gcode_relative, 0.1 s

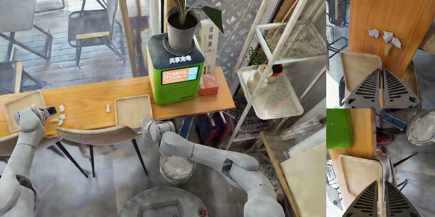R 574 25 36, 48 25 -84, -87 2 -50, 20. L 682 534 74, 41 28 -87, -83 -27 -49, 9. Camera 47 7 1182, 47 -8 -88, -17 -99 0

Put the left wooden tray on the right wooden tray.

T1 G91 G1 X0.0 Y0.0 Z0.0 A0.0 B0.0 C0.0 S20.8
T2 G91 G1 X0.0 Y0.0 Z0.0 A0.0 B0.0 C0.0 S0.0
